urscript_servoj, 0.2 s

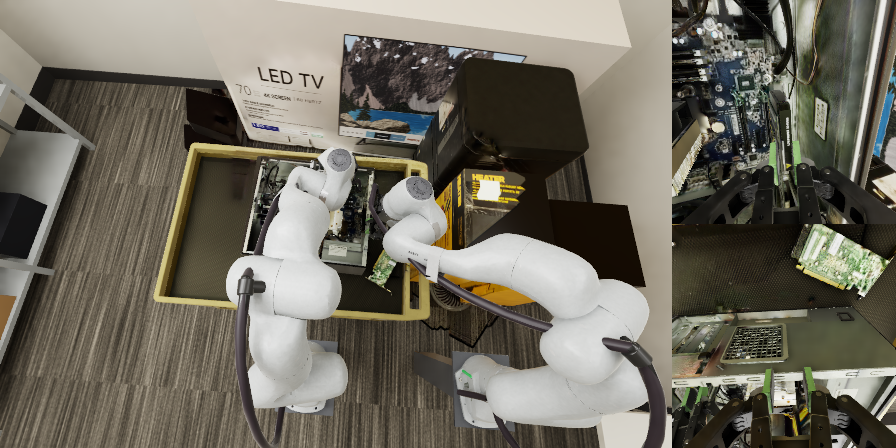R joints 0 21 42 -116 -2 141 133, 469 123 184, -1 25 -97, -100 3 2, 35. L joints 12 25 -18 -117 17 154 -106, 654 234 118, 24 -1 -97, 97 -3 24, 17. Camera 146 218 1218, 30 2 -95, 7 -100 0
servoj([-0.0039, 0.3642, 0.7258, -2.0251, -0.0414, 2.4587, 2.3207]) # right
rq_move(154) # right
servoj([0.2066, 0.4332, -0.3198, -2.0430, 0.3029, 2.6887, -1.8425]) # left
rq_move(205) # left

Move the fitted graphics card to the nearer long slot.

servoj([-0.0043, 0.3950, 0.7163, -2.0614, -0.0483, 2.5161, 2.3123]) # right
servoj([0.2275, 0.3527, -0.3361, -2.1381, 0.2694, 2.6792, -1.8215]) # left
rq_move(254) # left
